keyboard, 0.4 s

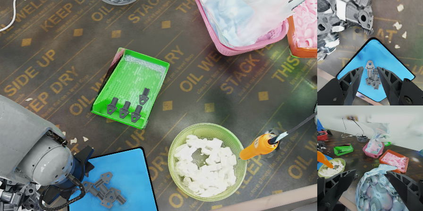R 470 526 210, -47 58 67, 81 -3 59, 79. L -192 782 101, 8 99 -6, 59 0 81, 34. Camera 824, 0 93 37, 100 0 0

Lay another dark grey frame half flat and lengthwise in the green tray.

L> d3 f22 s3 j1 x28
